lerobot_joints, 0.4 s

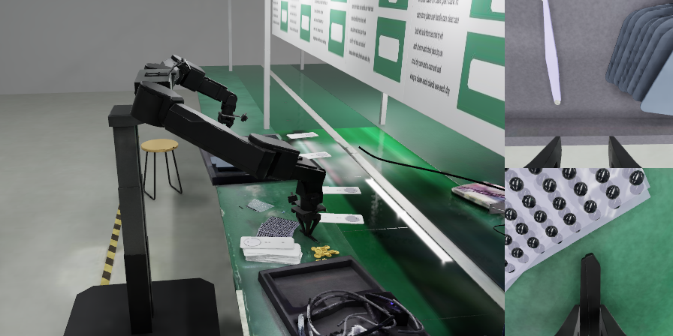R joints -67 32 92 -59 -7 69 17, 486 -260 12, -1 -2 -100, 92 40 -1, 12. L joints 75 -81 -106 62 97 -14 -75, 278 638 118, -23 -6 -97, 11 -99 3, 30. Camera 88 -1758 806, 13 93 -34, 99 -14 0
{"right_j1.pos": -67.3, "right_j2.pos": 31.9, "right_j3.pos": 91.6, "right_j4.pos": -59.5, "right_j5.pos": -7.4, "right_j6.pos": 68.5, "right_j7.pos": 17.2, "right_grip.pos": 12, "left_j1.pos": 75.1, "left_j2.pos": -81.0, "left_j3.pos": -106.3, "left_j4.pos": 62.1, "left_j5.pos": 97.4, "left_j6.pos": -14.5, "left_j7.pos": -74.8, "left_grip.pos": 30}

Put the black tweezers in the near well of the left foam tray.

{"right_j1.pos": -70.3, "right_j2.pos": 31.5, "right_j3.pos": 91.0, "right_j4.pos": -52.6, "right_j5.pos": -23.0, "right_j6.pos": 75.7, "right_j7.pos": 20.0, "right_grip.pos": 0, "left_j1.pos": 77.7, "left_j2.pos": -81.1, "left_j3.pos": -103.6, "left_j4.pos": 84.3, "left_j5.pos": 103.1, "left_j6.pos": 3.9, "left_j7.pos": -73.3, "left_grip.pos": 39}
